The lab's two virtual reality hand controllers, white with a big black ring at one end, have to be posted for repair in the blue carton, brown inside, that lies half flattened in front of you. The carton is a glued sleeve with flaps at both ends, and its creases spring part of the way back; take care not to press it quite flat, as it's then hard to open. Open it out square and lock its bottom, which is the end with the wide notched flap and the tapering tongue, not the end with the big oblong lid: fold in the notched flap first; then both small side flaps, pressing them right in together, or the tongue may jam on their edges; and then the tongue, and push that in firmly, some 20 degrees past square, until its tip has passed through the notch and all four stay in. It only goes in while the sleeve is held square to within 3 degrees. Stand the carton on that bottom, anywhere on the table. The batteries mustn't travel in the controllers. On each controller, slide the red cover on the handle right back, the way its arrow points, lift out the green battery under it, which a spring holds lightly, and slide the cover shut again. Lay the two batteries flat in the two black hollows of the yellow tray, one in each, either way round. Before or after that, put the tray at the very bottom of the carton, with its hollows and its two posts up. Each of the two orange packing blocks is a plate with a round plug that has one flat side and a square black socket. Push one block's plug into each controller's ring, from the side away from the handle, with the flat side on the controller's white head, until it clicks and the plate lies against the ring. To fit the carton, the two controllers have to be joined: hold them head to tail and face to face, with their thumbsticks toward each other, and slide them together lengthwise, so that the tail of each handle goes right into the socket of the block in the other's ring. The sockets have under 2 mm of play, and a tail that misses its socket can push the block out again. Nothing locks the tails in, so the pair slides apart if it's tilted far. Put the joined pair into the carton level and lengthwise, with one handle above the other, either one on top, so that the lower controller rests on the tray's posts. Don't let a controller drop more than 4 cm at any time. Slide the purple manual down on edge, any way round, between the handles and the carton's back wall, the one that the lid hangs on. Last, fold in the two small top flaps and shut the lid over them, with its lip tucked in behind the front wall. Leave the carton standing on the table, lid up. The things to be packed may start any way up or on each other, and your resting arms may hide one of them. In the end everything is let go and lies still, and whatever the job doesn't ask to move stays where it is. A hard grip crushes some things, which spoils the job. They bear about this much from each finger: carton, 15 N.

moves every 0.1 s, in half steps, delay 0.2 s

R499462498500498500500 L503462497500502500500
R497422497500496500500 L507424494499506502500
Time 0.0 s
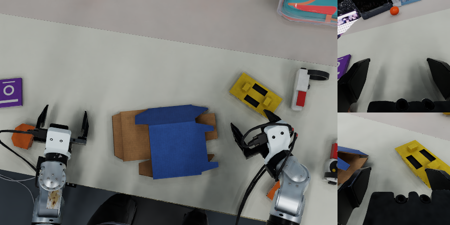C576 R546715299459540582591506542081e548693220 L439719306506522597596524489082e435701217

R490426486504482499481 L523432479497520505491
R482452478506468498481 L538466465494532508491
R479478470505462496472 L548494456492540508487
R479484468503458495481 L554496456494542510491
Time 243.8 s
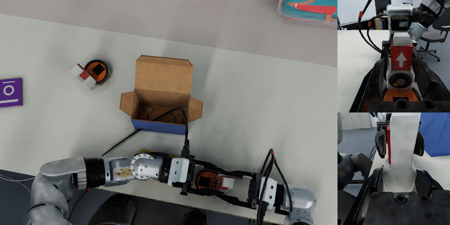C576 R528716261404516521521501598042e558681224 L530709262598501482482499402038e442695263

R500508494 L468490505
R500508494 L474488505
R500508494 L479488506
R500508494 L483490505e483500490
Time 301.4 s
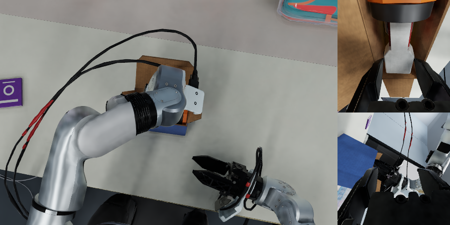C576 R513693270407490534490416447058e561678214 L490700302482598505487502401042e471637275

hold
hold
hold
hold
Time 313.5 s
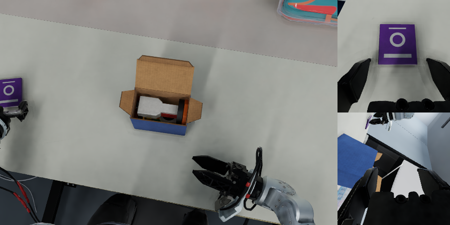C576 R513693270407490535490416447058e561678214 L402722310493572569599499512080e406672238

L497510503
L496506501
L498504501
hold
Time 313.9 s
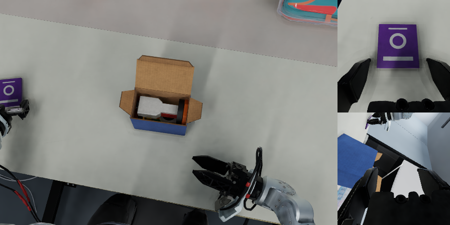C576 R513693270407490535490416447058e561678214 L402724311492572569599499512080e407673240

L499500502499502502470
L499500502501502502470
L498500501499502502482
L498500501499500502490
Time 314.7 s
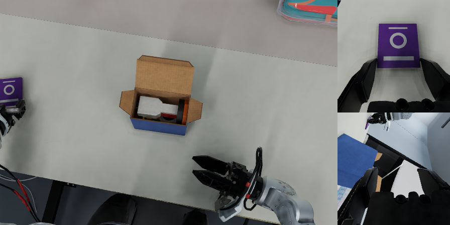C576 R513693270407490535490416447058e561678214 L402724311493572569599499512061e407672240

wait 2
L499470498
L498440499
L505446503
L511466511505500495490
L510488508
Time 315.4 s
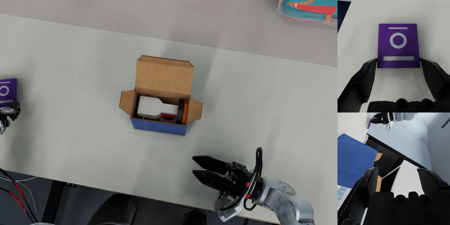C576 R513693270407490535490416447058e561678214 L400719310491573567599502512061e406670239

L507492504
L508492506
L506492507
L503496503
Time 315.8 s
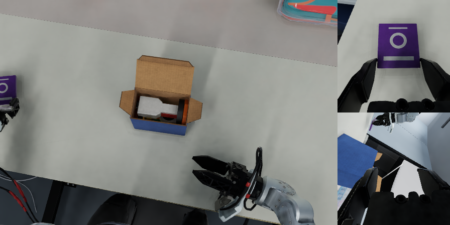C576 R513693270407490535490416447058e561678214 L401717310491573568599501512061e406668239

L503496503
L501496504
L501498502
hold
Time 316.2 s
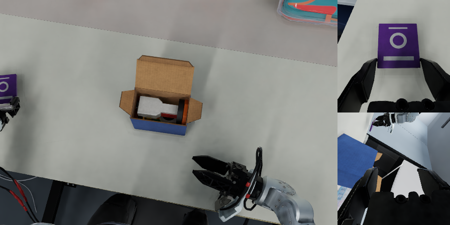C576 R513693270407490535490416447058e561678214 L402717311492572569599500512061e406669239

Le505530496
Le515558496
L495502497e525574499
L492504492496502507490e531572508
L495504495e540574516
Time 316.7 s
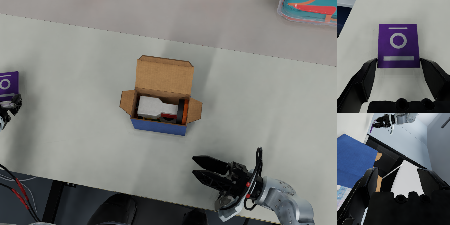C576 R513693270407490535490416447058e561678214 L403716312493572570599498511061e408675239

L495504495e538560517
L495504495498494499490
L499506496499494496490
L506506498500496494490
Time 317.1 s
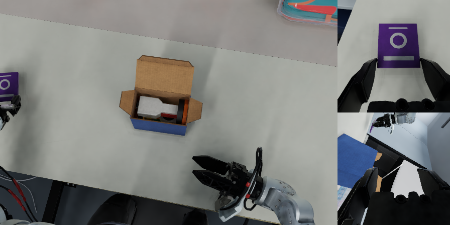C576 R513693270407490535490416447058e561678214 L402716312493572569600501509061e412683241

L506504500
hold
hold
hold
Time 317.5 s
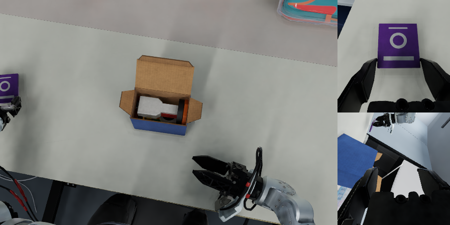C576 R513693270407490535490416447058e561678214 L402717311493572569599499511061e413685241

hold
hold
hold
L535474521503514503490
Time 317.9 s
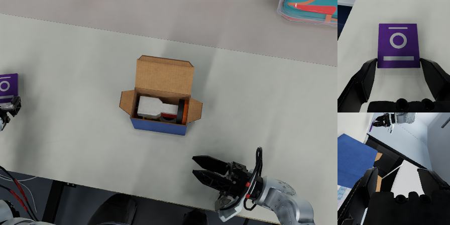C576 R513693270407490535490416447058e561678214 L402717311493572569599499511061e414686242

L567450542507530504490
L593436551508540508490
L601440549508542506490
L594452539506538507490
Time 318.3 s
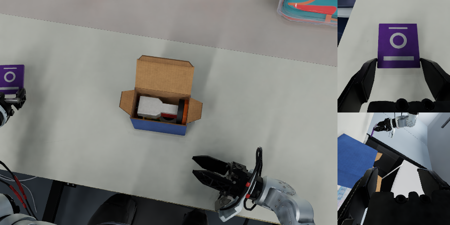C576 R513693270407490535490416447058e561678214 L408710317498569572600502502061e414684245

L581464530506534507490
L571470524504530507490
L570466522506530507490
L574464521508530506490
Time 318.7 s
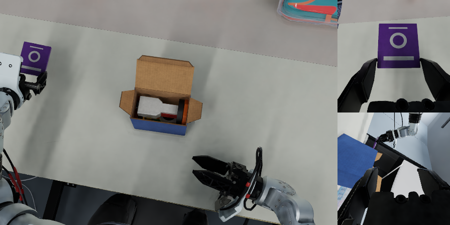C576 R513693270407490535490416447058e561678214 L425700325513565575597507478061e415680253

L569468516506530507490
L571466516506530507490
L571464516508530508490
L568470512508528506490
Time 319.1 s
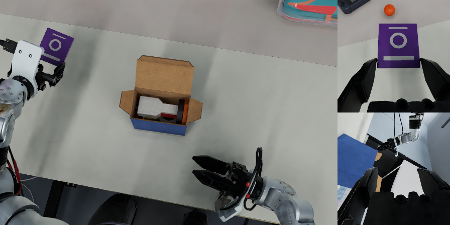C576 R513693270407490535490416447058e561678214 L437693329523561576591513462061e416676259

L567468509509528510490
L568466506510530512490
L558468507509526510490
L557470505510524512490
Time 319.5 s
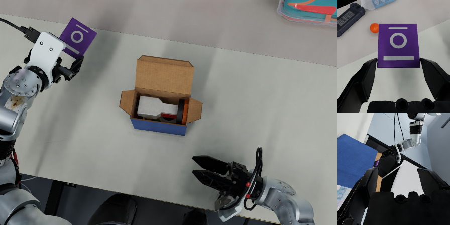C576 R513693270407490535490416447058e561678214 L448687331533559574583518448061e418672263

L563466503510526512490
L555470504510524512490
L554472500510526512490
L559470496512528513490
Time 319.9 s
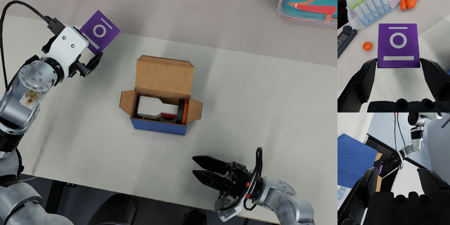C576 R513693270407490535490416447058e561678214 L460681331542556571572527436061e420668268

L547472497511522511490
L550474494510522514490
L560470492512528515490
L548474495511522511490
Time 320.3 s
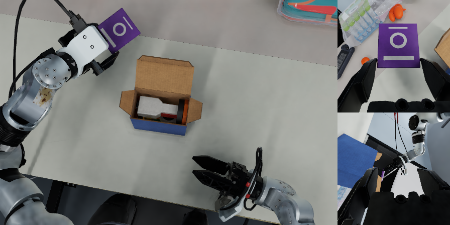C576 R513693270407490535490416447058e561678214 L469676331549555567558536427061e423664271

L547480491510524514490
L556474487513528517490
L567466481518534520490
L564472478518534522490
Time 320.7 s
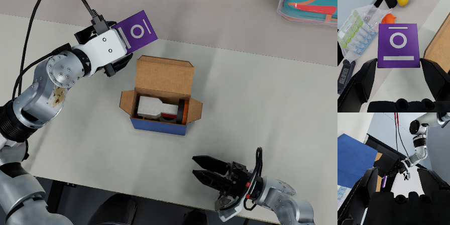C576 R513693270407490535490416447058e561678214 L480670328556555561540547421061e427659274

L560478475518532522490
L559478473518532522490
L555480472519532524490
L551482474520532526490
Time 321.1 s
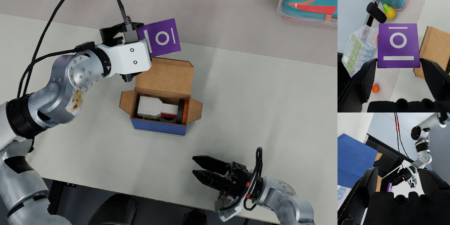C576 R513693270407490535490416447058e561678214 L490666324561557555519558420061e431654276

L546486473520530526490
L544490471520530526490
L538492471522528527490
L534492472522528527490
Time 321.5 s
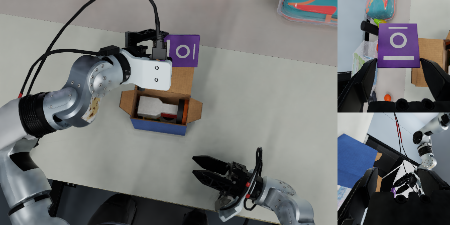C576 R513693270407490535490416447058e561678214 L499664318563561549493567426061e435650278

L530494473522526527490
L528498474522526527490
L522500475523524529490
L521502478524524529490
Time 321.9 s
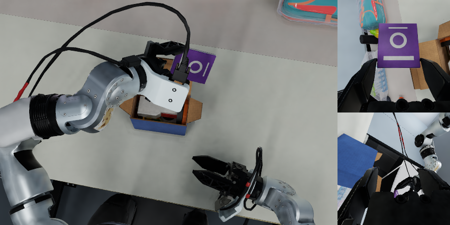C576 R513693270407490535490416447058e561678214 L505664312560566545466572440061e438646279

L515504479525522530490
L513506480525522530490
L508506483525520530490
L505508486525520530490
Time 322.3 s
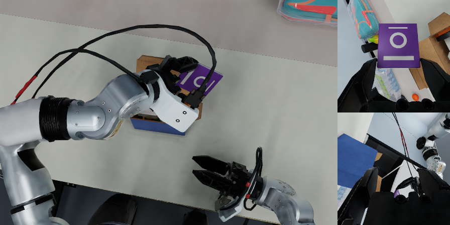C576 R513693270407490535490416447058e561678214 L508665307554571545443570457061e441642279

L501510489526518532490
L497512490527518532490
L494512493527516532490
L491512496527514532490
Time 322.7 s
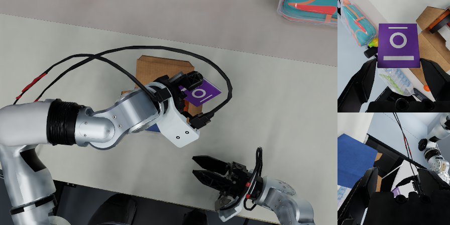C576 R513693270407490535490416447058e561678214 L508668304547575548427563473061e443640278

L490512501527512532490
L488512501530512533490
L483512505530512533490
L481512507530510533490
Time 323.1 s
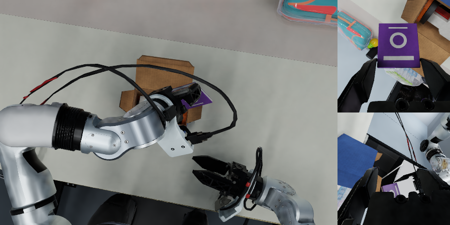C576 R513693270407490535490416447058e561678214 L505672302535575556412547491061e445638278

L478512510530508533490
L477512513532508533490
L477512515531506531490
L479512514528504527490
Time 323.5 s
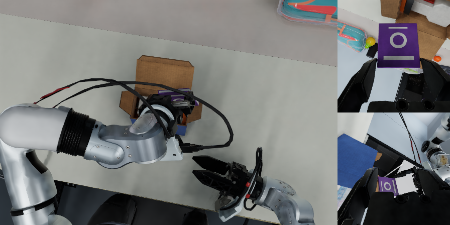C576 R513693270407490535490416447058e561678214 L502675302525572565405531503061e446636277

L483508513522504521490
L485504512519502516490e512482492
L489502513516500512490e514480492
L489504513516500512490
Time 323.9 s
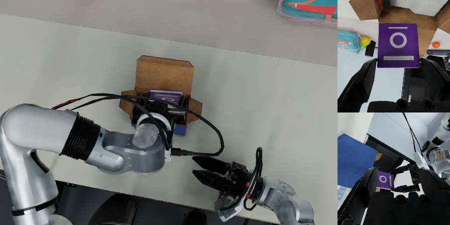C576 R513693270407490535490416447058e561678214 L498678303517566573401514510061e448636278

L489508511514500513490
L489502511516500512490
L495498512512500507490
L499494511509500502490
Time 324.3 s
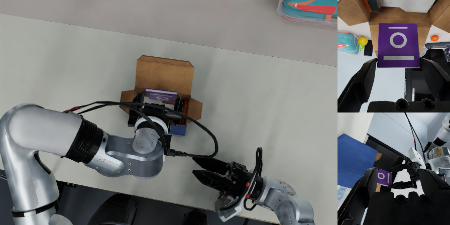C576 R513693270407490535490416447058e561678214 L495680304512562578401503513061e450634277

L502492508506498500490e509488493
L502492508e509488493
L502494508
L500498506
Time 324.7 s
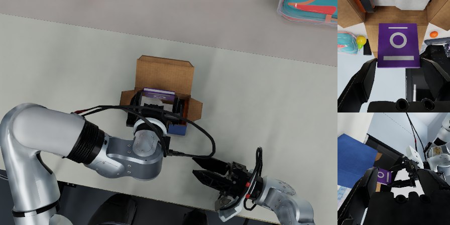C576 R513693270407490535490416447058e561678214 L495679304512559580401501514061e451634277

L500496506
L499496504
L501496504
hold
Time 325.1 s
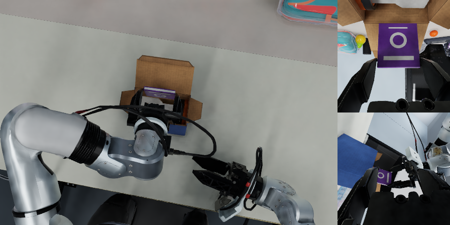C576 R513693270407490535490416447058e561678214 L495680304511559580401501513061e451633276

hold
hold
hold
L499512498498502501490
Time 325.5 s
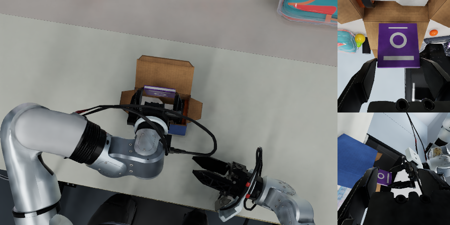C576 R513693270407490535490416447058e561678214 L495679305511558580401501512061e452633276

L498520499
L498522499
L502518499498504501490
L502518499
L501518502
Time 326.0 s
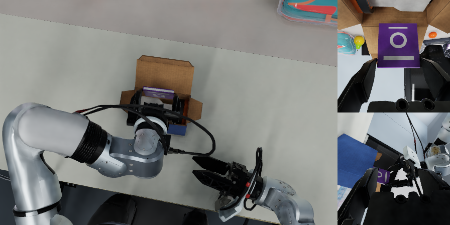C576 R513693270407490535490416447058e561678214 L494682305510559580401501512061e452634277

L502514508498502501490e506498498
L504508513e503494497
L499506513496500501490
L498506507
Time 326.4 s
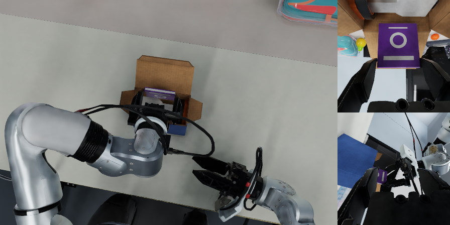C576 R513693270407490535490416447058e561678214 L495684306512560579401501514061e452635277

L499502502
hold
hold
L501504502496500501490
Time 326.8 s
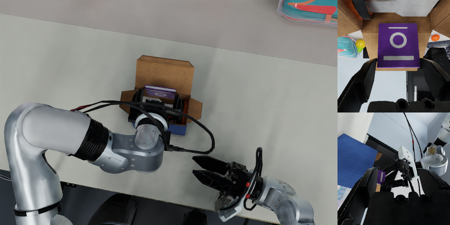C576 R513693270407490535490416447058e561678214 L495685307512561578401501514061e452634277

L501510504494500502490
L501516504492500500490
L499520504492500500490
L499520502492500500490
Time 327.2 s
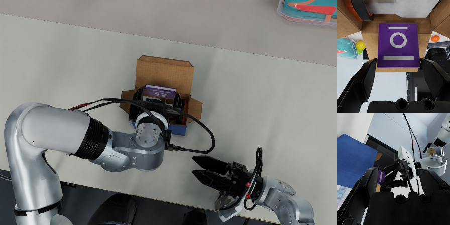C576 R513693270407490535490416447058e561678214 L495686307511563577401501514061e452634277

L501518504492500502490
L501518504492500502490
L501518504492500500490
L500514500494500500490
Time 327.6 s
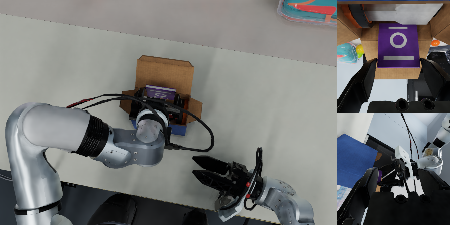C576 R513693270407490535490416447058e561678214 L495689308511567574401500514061e452636278

L502514499
L500516500
L502518499496500501490
L500518500
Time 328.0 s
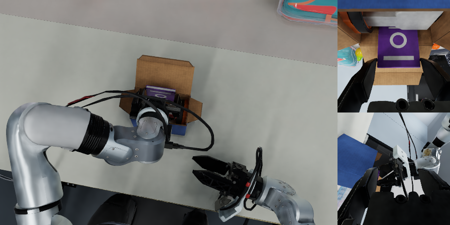C576 R513693270407490535490416447058e561678214 L495691308511568572401501514061e452637278

L500520500
L500522500
L502520501
L502518501500500500490
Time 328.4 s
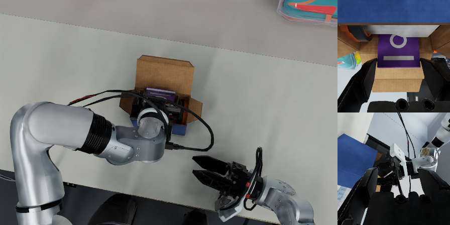C576 R513693270407490535490416447058e561678214 L495695308510570571401500513061e453639279

L502518499
L501516502498502501490
L500518500
L500518500
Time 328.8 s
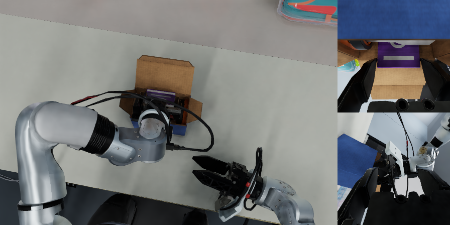C576 R513693270407490535490416447058e561678214 L495697308510570571401501513061e454641280

L500512500
L502506499
hold
hold
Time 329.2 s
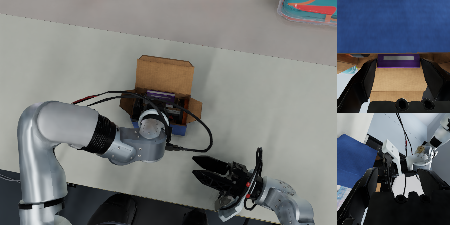C576 R513693270407490535490416447058e561678214 L495699309510571570401500513061e454642280

hold
L504502499
hold
hold
hold
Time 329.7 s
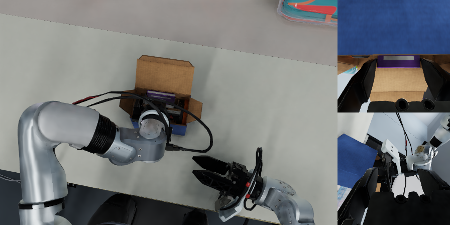C576 R513693270407490535490416447058e561678214 L495700309510571570401500514061e455642280

L500500500500500500514
L499500498500500500511
L499500498500500500506
hold
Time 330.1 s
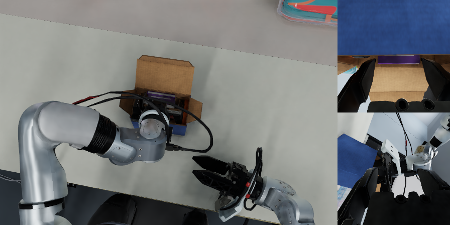C576 R513693270407490535490416447058e561678214 L495700309510571570401500514068e455642280

hold
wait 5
R502500506490502503495 L500470500
R505500511479506508495 L501440502
R508500512474506511500 L500430500
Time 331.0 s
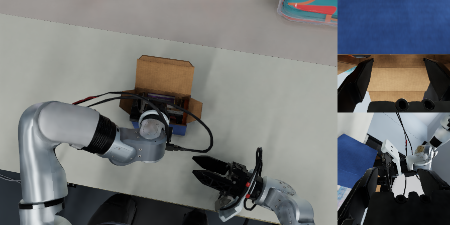C576 R513693270407491535489415448056e561678214 L495699309510570571401500514072e454640279

R508502514469508515494 L495432495493498498500
R509502518465508518494 L488430495490496494500
R506500515475506513500 L491448496492496494500
R506500515473508514494 L476470496486490485492
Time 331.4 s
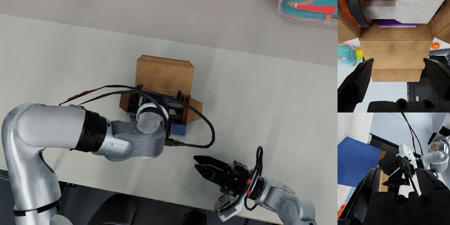C576 R514694272409490541494407464048e561678215 L494685309511570570401502513072e449634277

R506500515467510517494 L459480501481482476492
R509500518462510521491 L451480503476478467490
R510500520460510521494 L460486497474482468493
R510500522460510521491 L464490496474482466491
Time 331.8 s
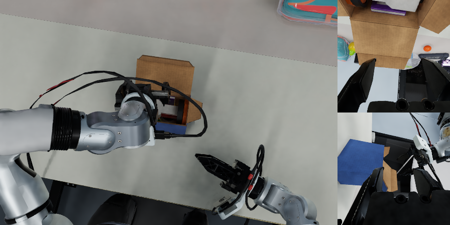C576 R515694274412491547500402480041e561678216 L488681310511575566401512504063e441632273

R510498520458510522494 L465494495474482466493
R510498520458510522491 L468496496474480466490
R510500520458510522494 L470498498474480466493
R510500520460512521491 L473498499474480466491
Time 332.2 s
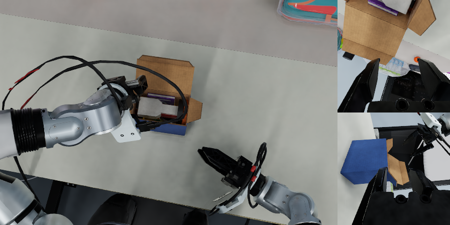C576 R517695278417494555512401506029e561677217 L479679310520581555407533486050e429633268

R512500520460512521494 L475498499473480464494
R512500522460512521492 L477498498473478464491
R510498522460512521494 L477498498473478464493
R513500523460512519492 L479498498473478464490
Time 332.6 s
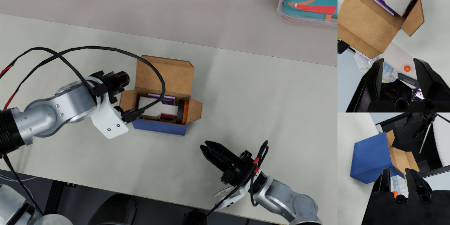C576 R518695281421499562524407529018e562675218 L473680310529584546418547467039e422635264

R512500522460512521494 L481498499473478462493
R510500520458512522494 L483500498475478461490
R510502520458512522500 L485500498475478461493
R510502520460510521500 L485502498475478463491
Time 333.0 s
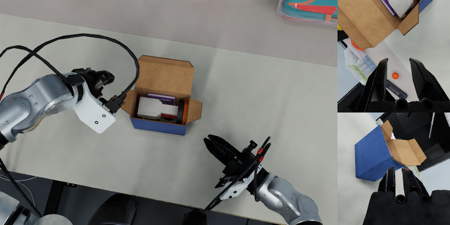C576 R520696284425505566535418546008e563673218 L468680310539583539432555451028e418637260

R510502520460510521500 L487504497473478464494
R512502520460512519496e505474511 L489504497473478462490
R510502520458512520500e506472513 L489504499475478461493
R509506518458512520500 L489504499475476461493
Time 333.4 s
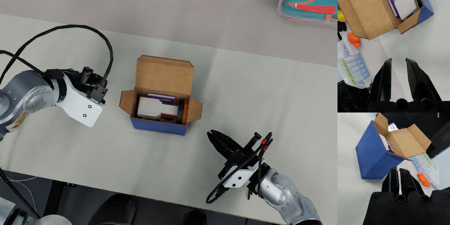C576 R522696287429514569548438562000e564670220 L464682309551579533454558432015e415639257

R509508518458512522500 L492504500475476461500
R512504520458512520500 L494506500475476461500
R512502520460512519500 L496506499475476461500
R511504518460512519500 L496506501477476461493
